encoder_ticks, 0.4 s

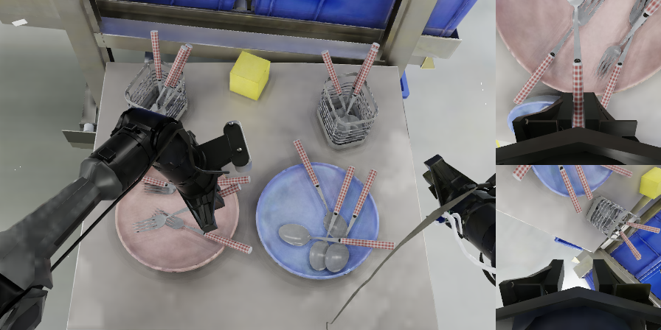R joints -3 59 -48 10 40 42, 296 -287 193, 69 6 -72, 54 63 56, 32. L joints -32 107 -87 -15 64 48, 321 38 88, 3 -34 -94, 97 25 -6, 10. Camera -2 8 860, 44 -3 -90, 1 -100 3
2012,2719,1502,2167,2502,2527,32,1686,3261,1060,1872,2773,2599,10

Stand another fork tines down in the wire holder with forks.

1995,2754,1488,2206,2597,2644,32,1706,3189,1071,1906,2629,2477,0
